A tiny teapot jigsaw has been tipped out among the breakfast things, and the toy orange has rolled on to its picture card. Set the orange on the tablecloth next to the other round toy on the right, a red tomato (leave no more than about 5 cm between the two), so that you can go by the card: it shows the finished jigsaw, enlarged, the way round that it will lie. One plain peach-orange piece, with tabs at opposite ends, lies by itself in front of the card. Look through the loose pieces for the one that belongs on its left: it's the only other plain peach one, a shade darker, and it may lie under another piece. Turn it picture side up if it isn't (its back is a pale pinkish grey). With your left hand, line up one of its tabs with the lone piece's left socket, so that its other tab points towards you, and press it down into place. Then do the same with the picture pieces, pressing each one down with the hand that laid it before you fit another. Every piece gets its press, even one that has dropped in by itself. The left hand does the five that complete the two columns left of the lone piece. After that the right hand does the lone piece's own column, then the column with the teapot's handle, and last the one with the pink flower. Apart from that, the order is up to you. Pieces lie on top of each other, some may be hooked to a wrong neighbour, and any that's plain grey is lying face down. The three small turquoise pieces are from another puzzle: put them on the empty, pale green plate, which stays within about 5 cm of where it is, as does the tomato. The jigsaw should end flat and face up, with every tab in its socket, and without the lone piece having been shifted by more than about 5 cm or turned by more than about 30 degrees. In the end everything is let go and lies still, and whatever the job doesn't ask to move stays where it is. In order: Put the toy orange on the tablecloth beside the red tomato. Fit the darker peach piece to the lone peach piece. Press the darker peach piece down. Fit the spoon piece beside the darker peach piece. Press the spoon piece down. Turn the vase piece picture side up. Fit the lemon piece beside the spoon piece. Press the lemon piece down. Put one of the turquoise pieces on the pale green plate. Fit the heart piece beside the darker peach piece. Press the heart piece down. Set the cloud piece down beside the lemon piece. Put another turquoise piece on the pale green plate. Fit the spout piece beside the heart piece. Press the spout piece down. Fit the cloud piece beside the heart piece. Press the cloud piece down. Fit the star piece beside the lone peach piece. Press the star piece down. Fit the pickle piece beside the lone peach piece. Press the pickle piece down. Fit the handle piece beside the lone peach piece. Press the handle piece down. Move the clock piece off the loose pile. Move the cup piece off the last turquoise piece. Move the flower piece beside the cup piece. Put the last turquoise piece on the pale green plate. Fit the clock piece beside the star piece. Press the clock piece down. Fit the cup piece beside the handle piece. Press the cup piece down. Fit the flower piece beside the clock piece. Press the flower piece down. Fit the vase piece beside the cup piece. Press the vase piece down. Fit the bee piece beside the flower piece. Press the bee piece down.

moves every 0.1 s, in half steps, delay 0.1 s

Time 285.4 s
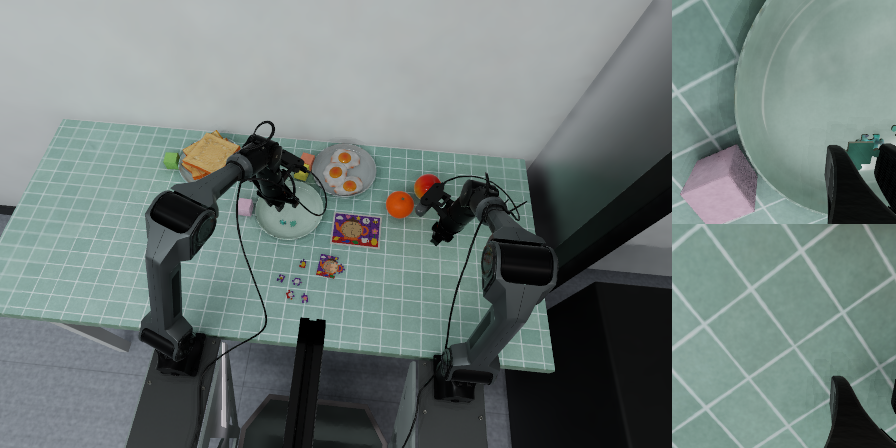C563 R572742369491599511566498575029 L465739386500600499584500446020

L499554506
L498532504
L498522502
L498516502
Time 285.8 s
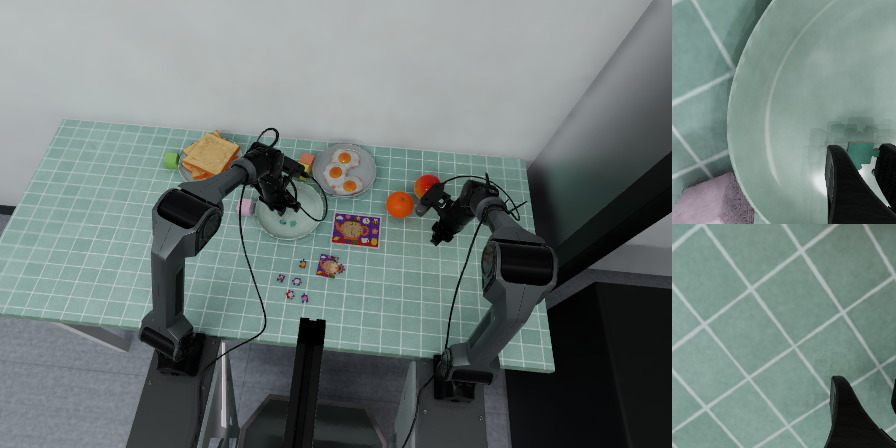C563 R572742369491599511566498575029 L465746387500600499585500448020

L498516502
L498516502
L498516502
L498512500
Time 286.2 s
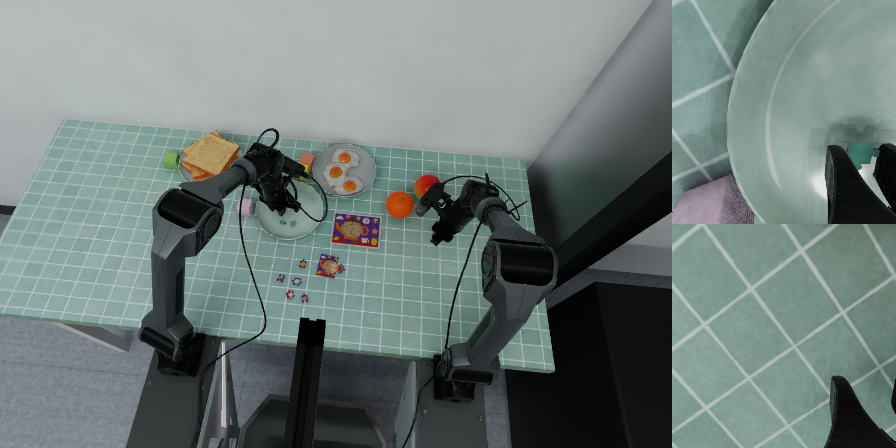C563 R572742369491599511566498575029 L465747387500600500585500448020

L498508500
L498504500
hold
hold
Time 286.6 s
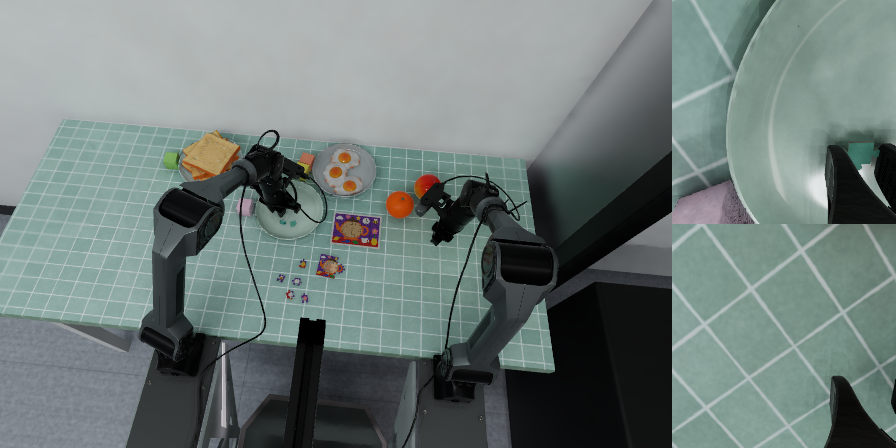C563 R572742369491599511566498575029 L465748387500600499586500448020

hold
hold
L500500500500500500508
L500500500500500500508
L500500500500500500505
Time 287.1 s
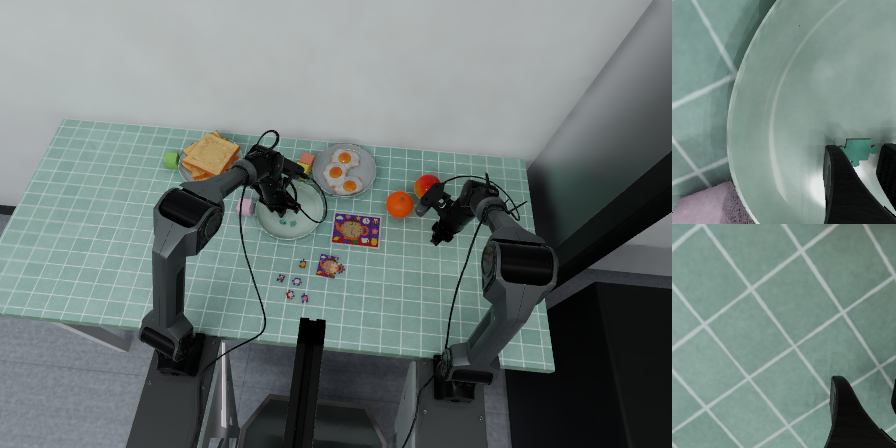C563 R572742369491599511566498575029 L465748387500600499586500448025

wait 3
L500496500
L500492500
L500474500
L500456500
L502442502
L502430502
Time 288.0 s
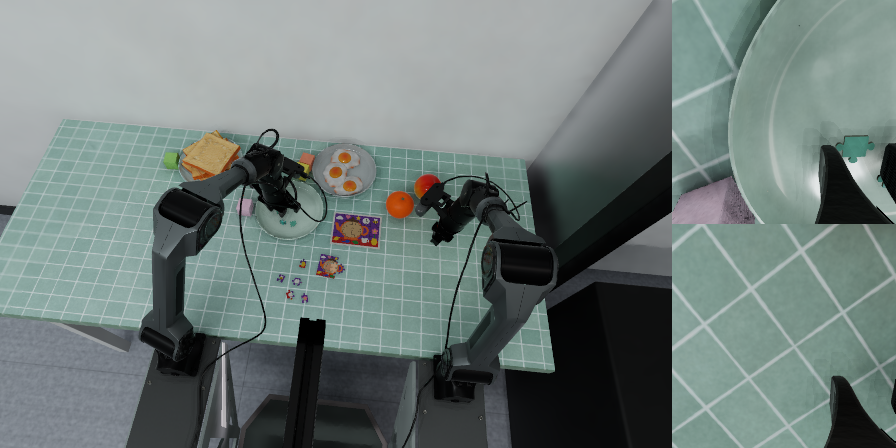C563 R572742369491599511566498575029 L465746387500600499586500449027

L500444502
L500462500
L500478500
L500482500
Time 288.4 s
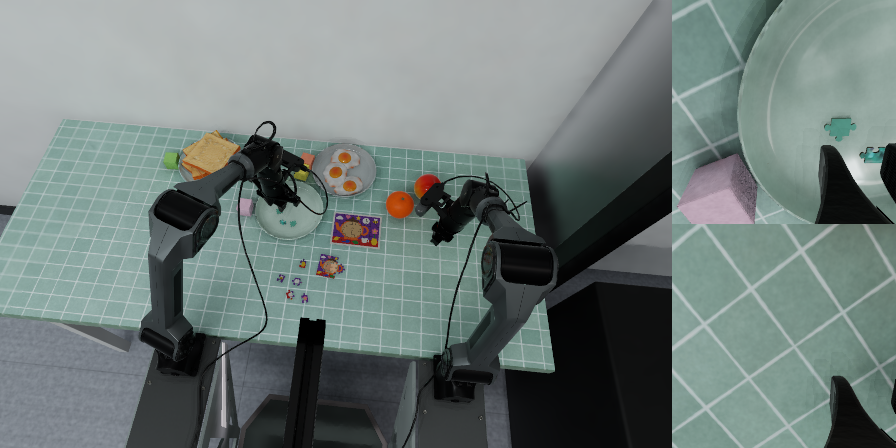C563 R572742369491599511566498575029 L465740387500600499586500449027

L500482500
L500482502
L500484502
L500490502
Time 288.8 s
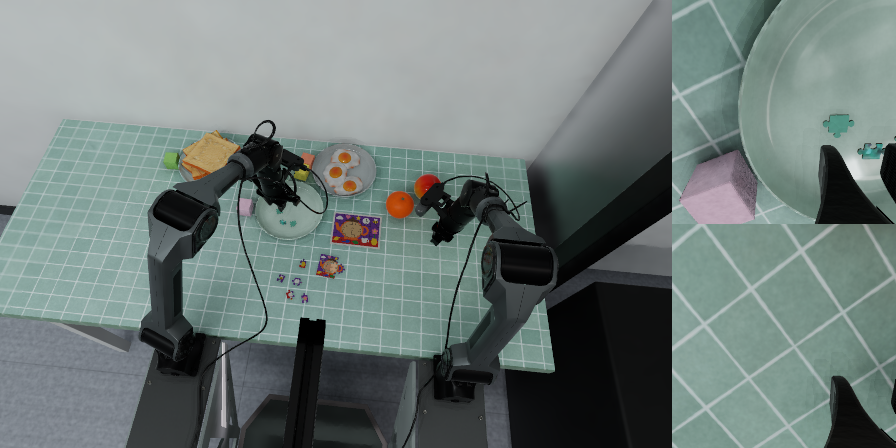C563 R572742369491599511566498575029 L465739387500600499586500449027

L500496500
hold
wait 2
R485498495500496498495 L484482483504498498500
R469496491498494498495 L467466467508496495500
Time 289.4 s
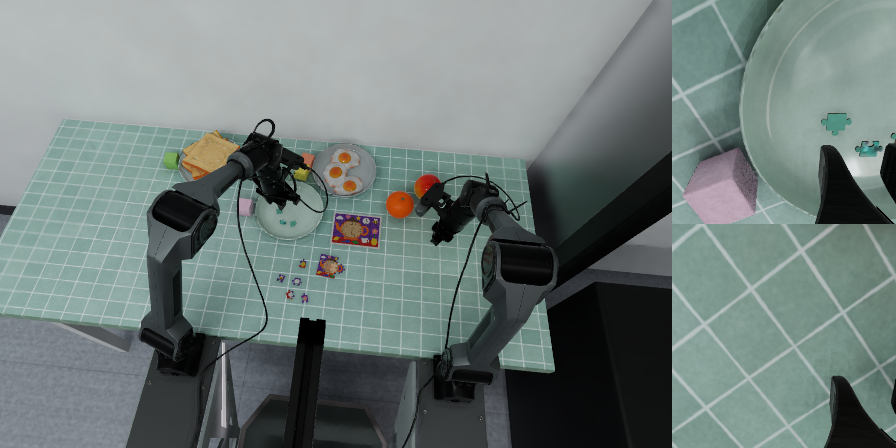C563 R572742369491599511566498575028 L465738387500600500586500449027

R450494485498492498500 L451462453511492493500
R438492478498490498500 L445468449511490493500
R449496477498492498500 L460482462509492493500
R445498473496490496500 L460488460509492493500
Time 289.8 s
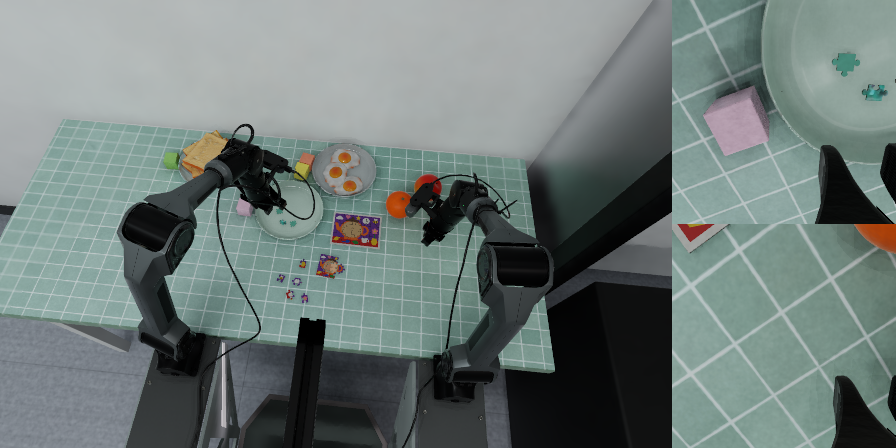C563 R566741368491599511564498577025 L458731380502600503588500452027

R439498472496490496500 L455492454511490493500
R431498471496488496500 L447492447511488493500
R422498466496486496500 L444494445513488493500
R418498464496486496500 L444496445515486492500
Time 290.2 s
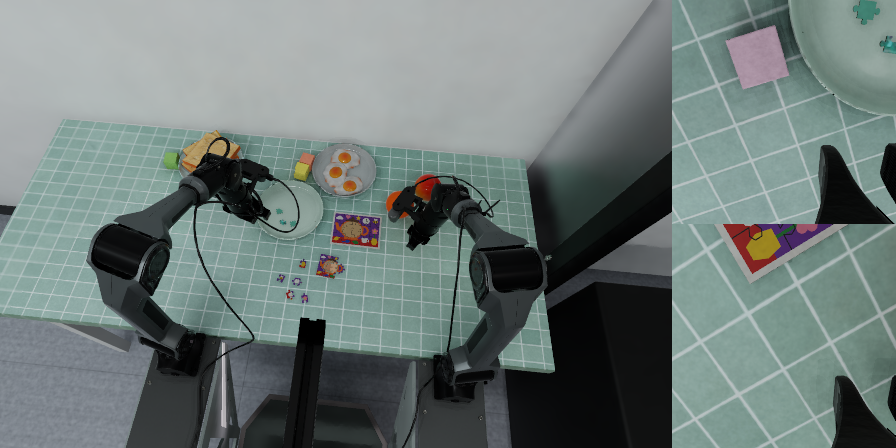C563 R554740365491599509558498581025 L449728371505599509591499459027

R420498464495486494500 L447498447515486492500
R422500464495488494500 L447502449518484494500
R420498466495488494500 L447506449518482494500
R418498468498486496500 L445508449520482494500
